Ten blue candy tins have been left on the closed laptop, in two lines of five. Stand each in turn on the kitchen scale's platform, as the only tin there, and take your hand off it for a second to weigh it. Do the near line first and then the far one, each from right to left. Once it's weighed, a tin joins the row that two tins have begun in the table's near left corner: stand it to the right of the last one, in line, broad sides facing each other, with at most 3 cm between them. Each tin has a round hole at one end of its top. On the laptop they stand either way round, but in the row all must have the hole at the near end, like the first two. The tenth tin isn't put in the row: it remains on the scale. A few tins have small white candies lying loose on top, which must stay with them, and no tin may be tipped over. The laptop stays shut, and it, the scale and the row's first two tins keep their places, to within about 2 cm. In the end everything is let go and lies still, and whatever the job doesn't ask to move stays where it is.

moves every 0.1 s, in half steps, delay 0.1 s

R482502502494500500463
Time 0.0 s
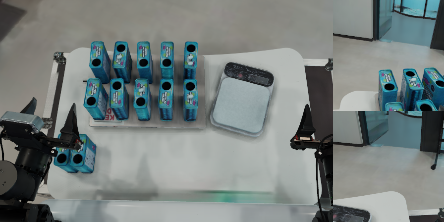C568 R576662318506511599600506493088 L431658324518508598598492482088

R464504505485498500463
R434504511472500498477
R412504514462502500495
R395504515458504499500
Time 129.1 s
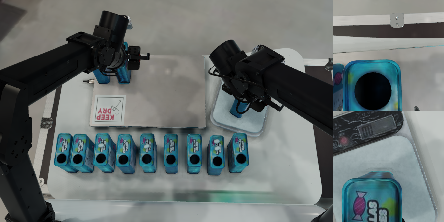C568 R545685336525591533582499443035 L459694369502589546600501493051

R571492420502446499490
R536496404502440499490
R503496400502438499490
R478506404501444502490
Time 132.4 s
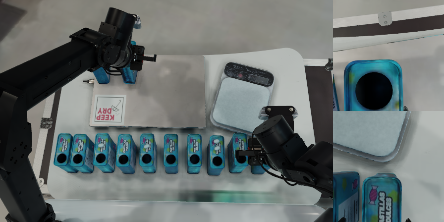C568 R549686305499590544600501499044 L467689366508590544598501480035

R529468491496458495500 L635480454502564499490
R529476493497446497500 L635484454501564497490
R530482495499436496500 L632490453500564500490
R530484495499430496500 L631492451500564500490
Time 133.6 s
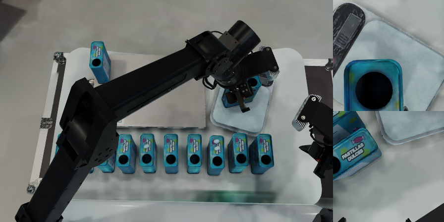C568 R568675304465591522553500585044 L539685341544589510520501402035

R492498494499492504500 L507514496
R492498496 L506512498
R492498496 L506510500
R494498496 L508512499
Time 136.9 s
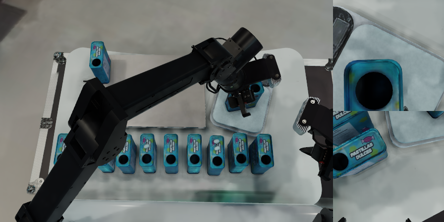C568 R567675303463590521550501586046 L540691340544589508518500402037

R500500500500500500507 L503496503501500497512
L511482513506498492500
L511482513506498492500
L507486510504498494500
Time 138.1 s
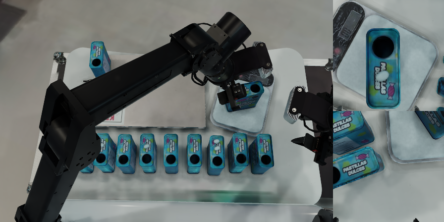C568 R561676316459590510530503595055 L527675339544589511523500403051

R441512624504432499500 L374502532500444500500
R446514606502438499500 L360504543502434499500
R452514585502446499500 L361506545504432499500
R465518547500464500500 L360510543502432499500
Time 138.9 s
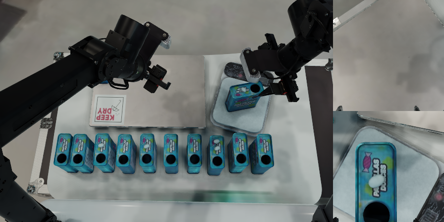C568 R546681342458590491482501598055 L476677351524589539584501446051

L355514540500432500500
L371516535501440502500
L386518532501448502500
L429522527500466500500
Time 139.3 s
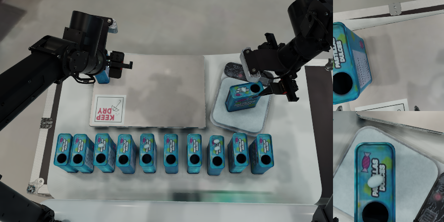C568 R546681342458590491482501598055 L450679358506589545599501484051

L462528525501480502500
L487524513499492503500
L496514506
L496508501
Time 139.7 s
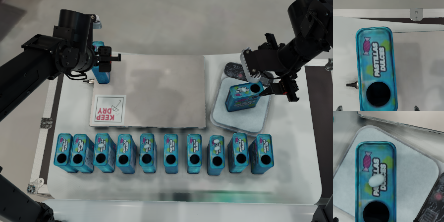C568 R547682341458590491482501598055 L444682362502589546600500496051

L496508501
L496508501
L496508501
L498504501
hold
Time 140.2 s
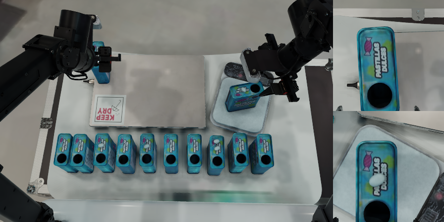C568 R547682341458590491482502598055 L443683362501589546600501496051

hold
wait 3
R496504501 L501504504
R494508500 L501510508500498500500
R491512499 L501512510500496500500
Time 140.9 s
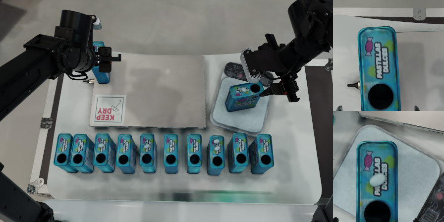C568 R547682341458590491482502598055 L443684362500589545600502497051

R489512499 L501510510
R490512501 L502508512502496499500
R492508502 L502504508
R492508502 L501506508
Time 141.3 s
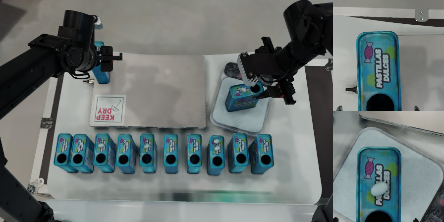C568 R545684341458590491481501598055 L443686364499589545600502500051

R490512503 L501508510
R490514501 L501512510
R490514501 L502510512
R490514501 L502510512
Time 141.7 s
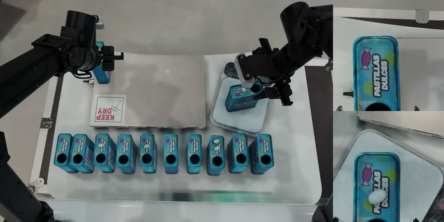C568 R544685340458590491481501598055 L444688365499589545600502500051

R490516501 L500510513
R489518499 L499510511
R489518499 L501510510
R490516501 L502510512
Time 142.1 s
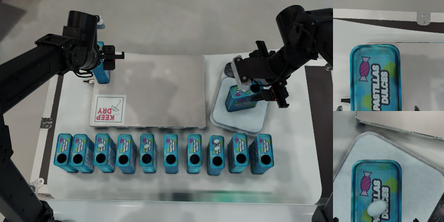C568 R542687340458590491481501598055 L443691367498589545600502500051

R490516501 L502510512
R490516501 L502510512
R490516501 L501510510
R492512502 L500504506
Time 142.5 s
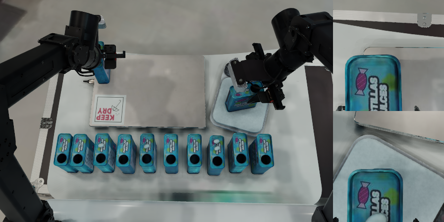C568 R541689340458590491481501598055 L444693369498589545600502501051

R496508501
R498506501 L503498503
R498506501
R498504501
R498504501
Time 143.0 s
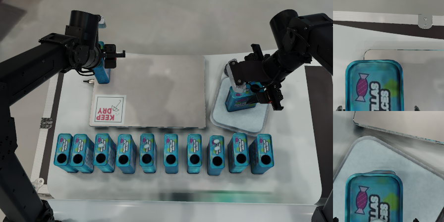C568 R540690340458590491481501598055 L443693370498589545600502501051

R498504501
hold
hold
hold
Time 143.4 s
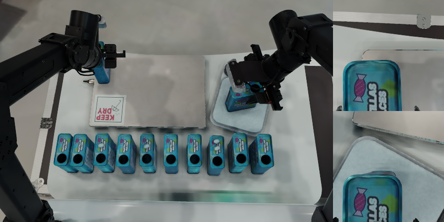C568 R540690340458590491482501598055 L444693370499589546600501500051

hold
R500500500500498500468
R500500500500498500468
R500498500502498499481
R500498500500500500489
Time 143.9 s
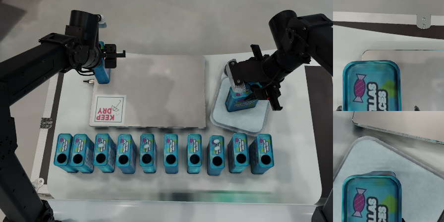C568 R540690340458590491482501598035 L444693370499589545600501500051

R500498500500500500489
R500498500500500500489
R502484499500502500490
R504468499500506500490
R524464482501534502490
R543466469503560503490
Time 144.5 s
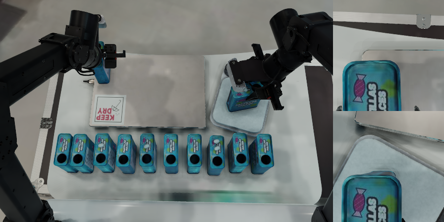C568 R541688339459591492485502599035 L444693370499589545600501500051

R566480458501592502490
R578492456503610501490
R581498451503620501490
R578498450505622503490
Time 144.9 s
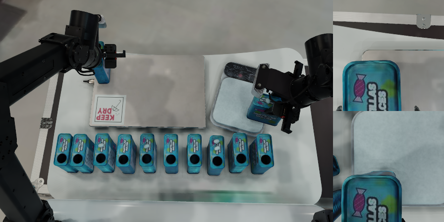C568 R554685327463592515541502591035 L444693370499589545600501500051

R561498442505622503490
R550498433505622503490
R523506427505610503490
R503512423505598503490
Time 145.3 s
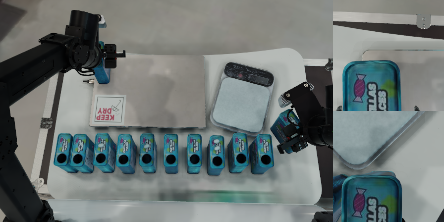C568 R565686313485591538592499539035 L444693370499589545600501500051

R497534444503570503490
R503554470503550503490
R505550496504528501490
R502534514509514501490
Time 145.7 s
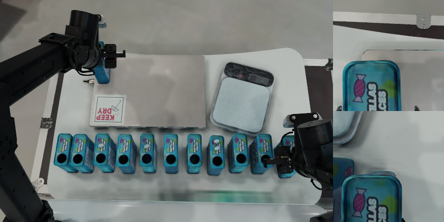C568 R564694300500592538600499502035 L444693370499589545600501500051

R500522521511506501490
R501518516509504501490
R500510513506502500490
R501506504
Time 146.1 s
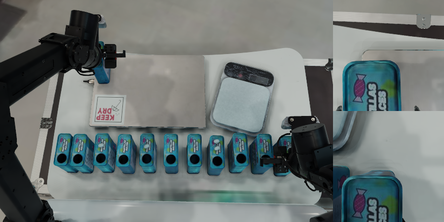C568 R564699303501590543600500499035 L444693370499589545600501500051

R503506501
R502506499
R502506499
R502506499
R502506499
R502506499
R502506499500502500514 L500500500500500500472
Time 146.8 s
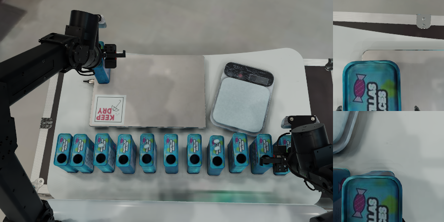C568 R564699303501590543600500499035 L444693370499589545600501500051

R504506499500502500509 L499500498500500500472
R502504499500502500505 L500500500500500500484
R500498506 L500500500500500500489
R500498506 L500500500500500500489
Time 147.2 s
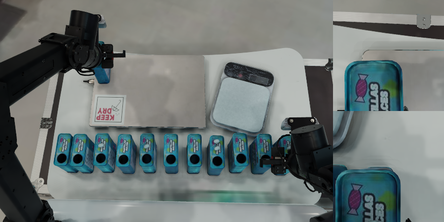C568 R564700302501591542600499498044 L444693370499589546600501500035

R501498504 L500500500500500500489
R501474502 L504484499
R500450500 L506468498
R501424497 L536462488500506500490
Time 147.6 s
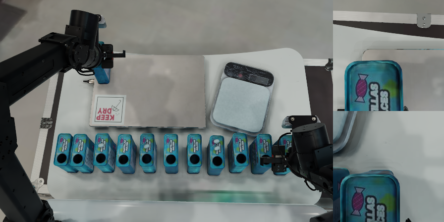C568 R564697303501590543600500498044 L444693369499590545600501500035

R504412492 L566460483502514499490
R529422493 L604470471502522499490
R554438493495500497500 L621478463502524499490
R558458492493496498500 L630482460502524499490
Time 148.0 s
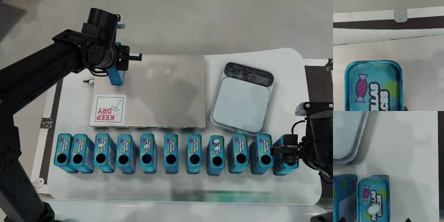C568 R567680304502590544600501495044 L459688365504590544599501488035

R551468494496492499500 L629484463504524499490
R526484496496492499500 L625490464503522501490
R505496496497492499500 L624492462501522502490
R495500497498494501500 L627490463503524501490
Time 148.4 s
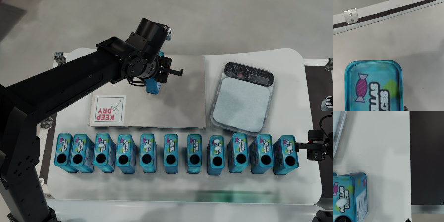C568 R576675304503590543600499495044 L485686357513589543595500469035

L627488463503524501490
L625488464503524501490
L624488462503524501490
L624490460503524501490
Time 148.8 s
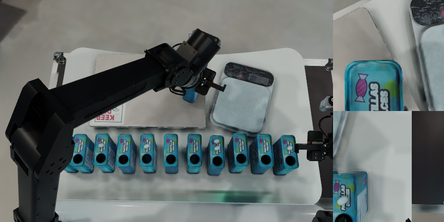C568 R576675303502591542600499497044 L512685349521589540588500452035

L624492460501524502490
L605494468501520502490
L584498473501516502490
L546504485501510502490
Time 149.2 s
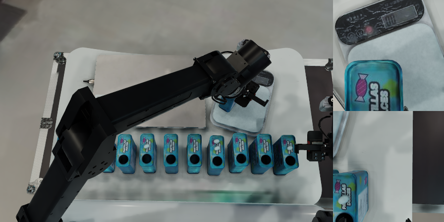C568 R576675303502591542600500497044 L535685342527589536579500439035

L519510494
L504512501
L501510504
L504510505
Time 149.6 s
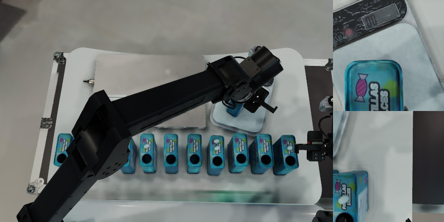C568 R576675303501591542600500497044 L539688340527590534577501436035

L502512506
L504512505
L502512506
L499510503
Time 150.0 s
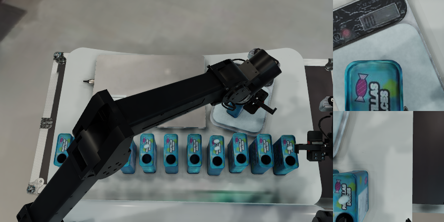C568 R575675303501591542600500497044 L540690340528589535577500436035

L496508501
L496508501
L496508499
L496508499
L496508501
L496508501
L496506499
L496506501
L496506501501500502517
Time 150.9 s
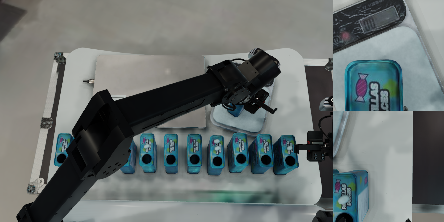C568 R575675303501591542600500497044 L540690341529589535577500436035

L496506499501500502517
L496504499501500502512
L503492501
L503492501
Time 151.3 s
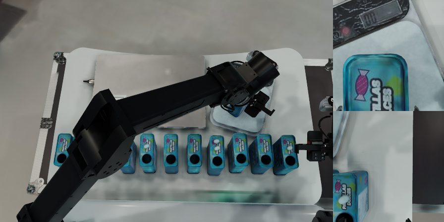C568 R575675303501591542600500497044 L539693340528590535577501436051

L503492501
L503494501
L499472496
L496450493
L483422480
L476406470
